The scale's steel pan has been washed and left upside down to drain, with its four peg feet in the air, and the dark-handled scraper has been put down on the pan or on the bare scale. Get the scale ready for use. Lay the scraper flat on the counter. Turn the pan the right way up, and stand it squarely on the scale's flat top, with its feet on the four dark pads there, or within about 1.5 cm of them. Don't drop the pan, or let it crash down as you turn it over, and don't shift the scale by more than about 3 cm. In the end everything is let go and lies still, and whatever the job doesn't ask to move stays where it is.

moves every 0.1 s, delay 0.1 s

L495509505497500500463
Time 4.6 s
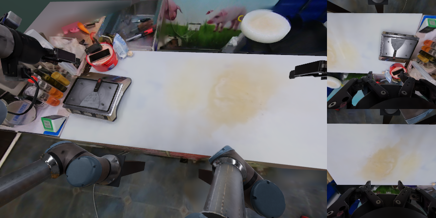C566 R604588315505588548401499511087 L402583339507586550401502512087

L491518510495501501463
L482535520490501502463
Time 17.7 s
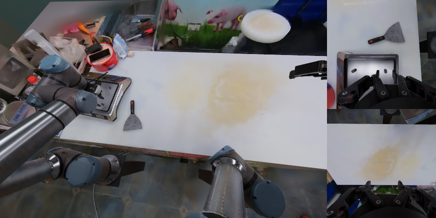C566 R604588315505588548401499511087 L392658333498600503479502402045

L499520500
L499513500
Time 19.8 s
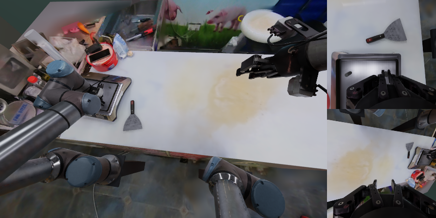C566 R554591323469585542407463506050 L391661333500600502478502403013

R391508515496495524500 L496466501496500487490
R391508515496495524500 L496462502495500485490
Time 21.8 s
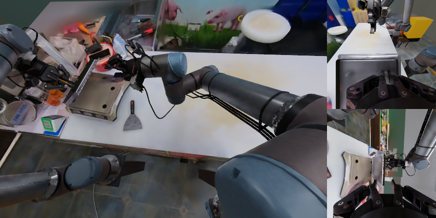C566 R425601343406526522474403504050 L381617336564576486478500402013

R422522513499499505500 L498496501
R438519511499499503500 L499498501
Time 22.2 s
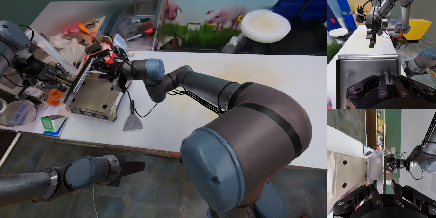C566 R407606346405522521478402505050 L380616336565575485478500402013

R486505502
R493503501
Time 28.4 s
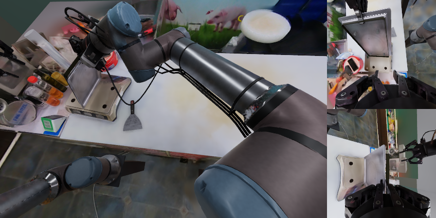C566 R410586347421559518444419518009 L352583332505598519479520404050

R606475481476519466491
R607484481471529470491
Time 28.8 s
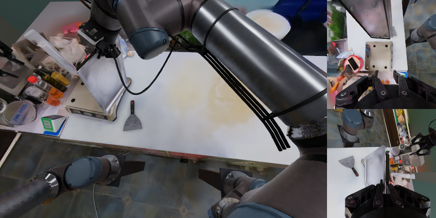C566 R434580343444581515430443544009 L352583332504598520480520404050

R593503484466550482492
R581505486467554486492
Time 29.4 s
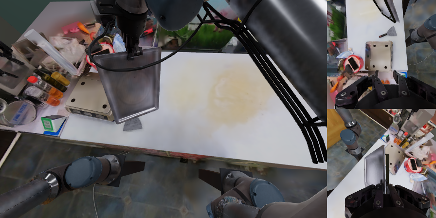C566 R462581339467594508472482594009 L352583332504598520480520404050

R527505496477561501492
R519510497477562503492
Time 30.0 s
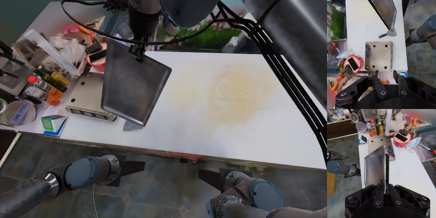C566 R469584337469595506552512584009 L352584332504598519480520404050

R501519500477561512492
R500519500476560514492
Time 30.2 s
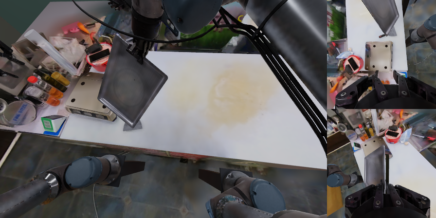C566 R470586337467594506567519572009 L352584332504598519480520404050

R500519500476559517492
R499518500476556518492
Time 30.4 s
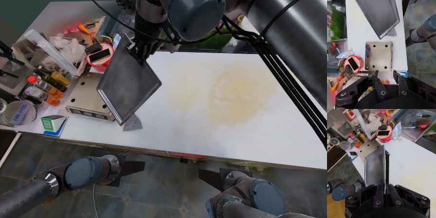C566 R470588337462592506581530551009 L352584332504598519480520404050

R499517500477554519492
R499515500479547517492
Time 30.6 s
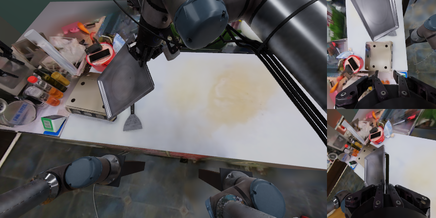C566 R469590337457590507587540527009 L352584332504598519480520404050

R500514500482541516492
R500511500485532513492
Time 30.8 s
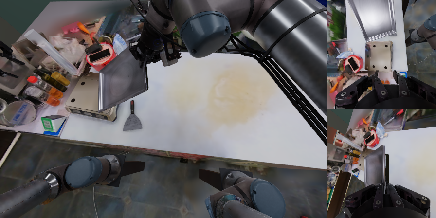C566 R469592337452587508588548506009 L352584332504598519480520404050

R500509500489525510492
R500506500492516506492
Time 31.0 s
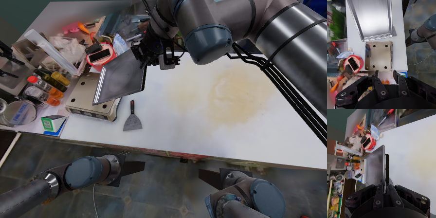C566 R469593337449585510585552492009 L352584332504598519480520404050

R500504500495510504492
R500503500497505502492
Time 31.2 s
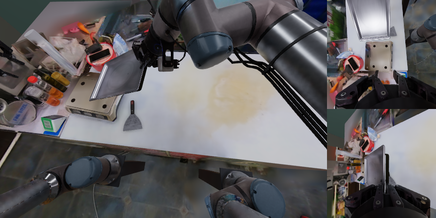C566 R469593337447584511583554485009 L352584332504598519480520404050

R500503500499503501492
R500502500
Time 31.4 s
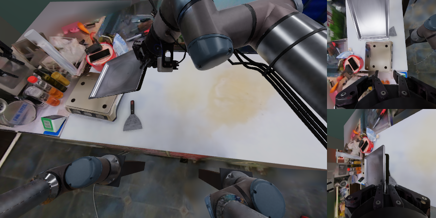C566 R469593337447584511582554483009 L352583332504598519480520404050

R500502500
hold
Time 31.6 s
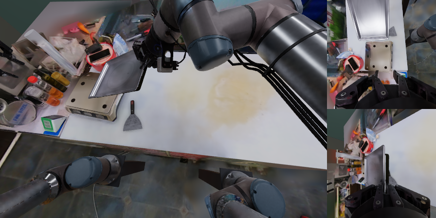C566 R469593337447584511582555483009 L352583332504598519480520404050

hold
hold
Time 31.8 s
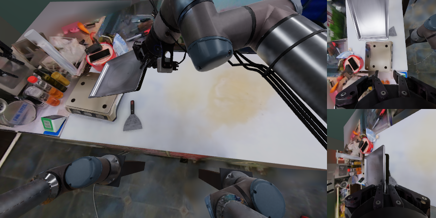C566 R469594337447584512582555482009 L352583332504598519480520404050

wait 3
R493506501500500502492
R486512502500500503492
R473522504501500506492
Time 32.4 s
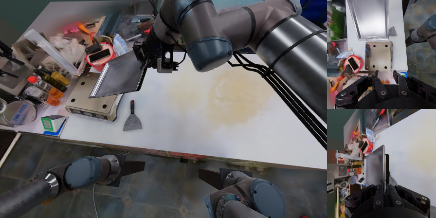C566 R468595338446583512581555483009 L352583332504598519480520404050

R462532506502500508492
R449543508503500511492
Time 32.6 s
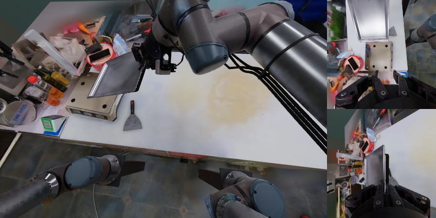C566 R465597338444582512580557483009 L352583332504598519480520404050

R439551509503500513492
R431557510504500515492
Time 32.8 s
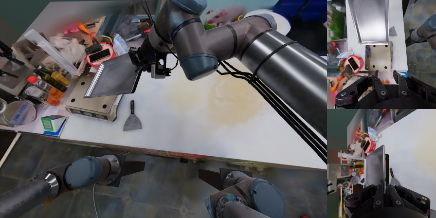C566 R457604340439578514577562484009 L352583332504598519480520404050

R426562510504500516492
R423564510504500516492
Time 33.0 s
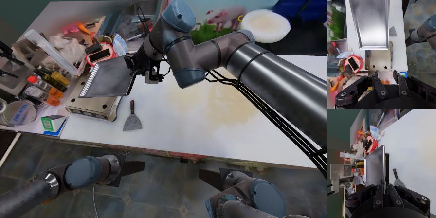C566 R448611341434574515572567485009 L352583332504598519480520404050

R422565510504500516492
R421566510504500517492
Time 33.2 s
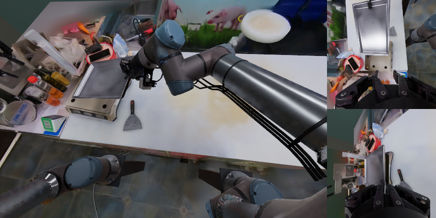C566 R439619343429569517568572487009 L352583332504598519480520404050

R421566510504500517492
R421567509504500517492
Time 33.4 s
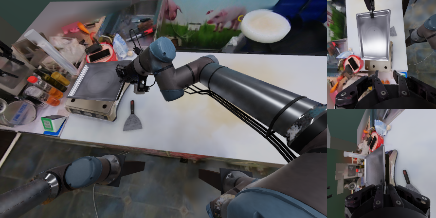C566 R432625344426565518564576487009 L352583332504598519480520404050

R421567509504500517492
R428567509504500515492
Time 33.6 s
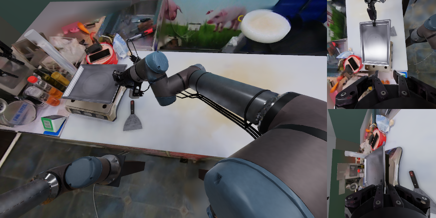C566 R422633345422559519558581489009 L352583332504598519480520404050

R434568508503500513492
R448565507502500510492
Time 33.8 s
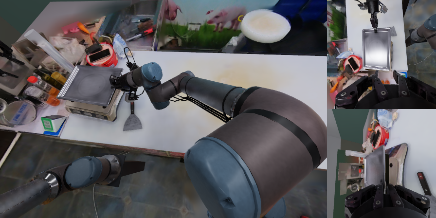C566 R412643346417553520552585490009 L352583332504598519480520404050

R459561505502500507492
R472551504501500504492
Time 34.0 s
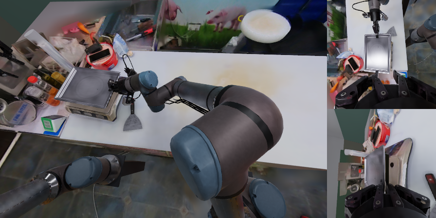C566 R406650347416550520549587491009 L352583332504598519480520404050

R481541503
R489528502
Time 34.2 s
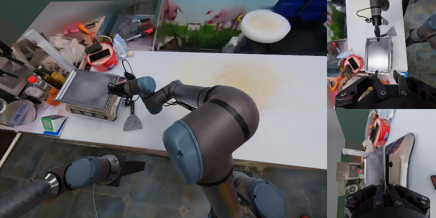C566 R404655347415549520548587491009 L352583332504598519480520404050

R494517502
R497509501
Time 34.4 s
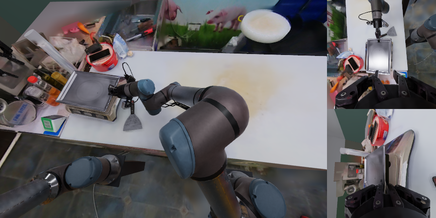C566 R403658347415549520548587491009 L352583332504598519480520404050

R498505501
R499502501
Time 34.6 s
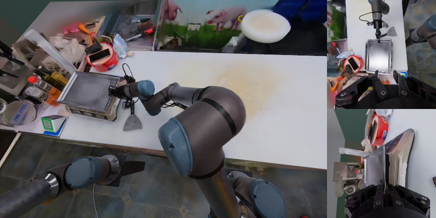C566 R403658347415549520548587491009 L352583332504598519480520404050

hold
hold
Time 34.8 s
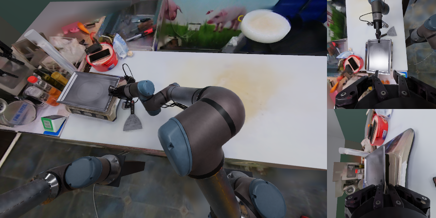C566 R402659348415549520548587491009 L352583332504598519480520404050

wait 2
R499503499
R499506498
R499508497
R499510497
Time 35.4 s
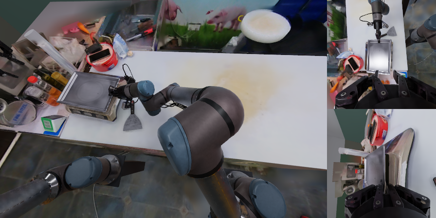C566 R402660347415549520548587491009 L352583332504598519480520404050

R499511498
R500512498
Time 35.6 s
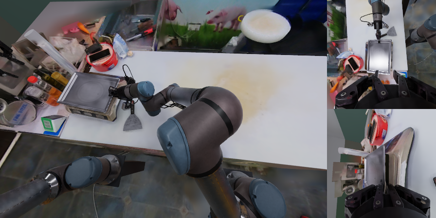C566 R402660347415549520548587491009 L352583332504598519480520404050

R500510498
R500507499
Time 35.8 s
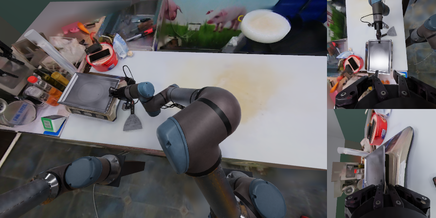C566 R402662347415549520548587491009 L352583332504598519480520404050

R500505499
R500503499
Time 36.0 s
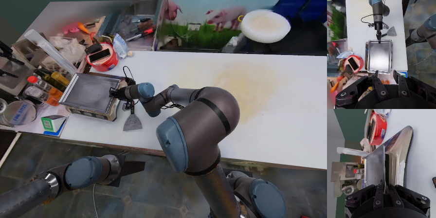C566 R402662347415549520548587491009 L352583332504598519480520404050

R500502499
R500502499
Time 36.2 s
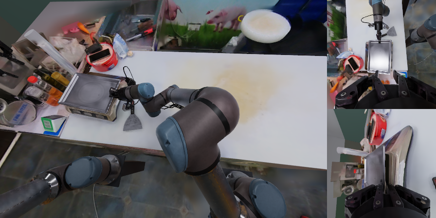C566 R402662347415549520548587492009 L352583332504598519480520404050

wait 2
R500501499500500500520
R500500499500500500520
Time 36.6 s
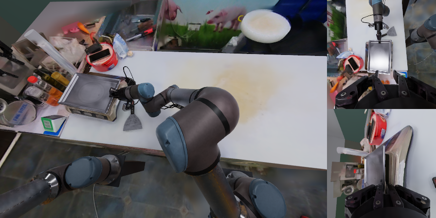C566 R402662347415549520548587491009 L352583332504598519480520404050

R500499500500500500520
R499499500500500500520
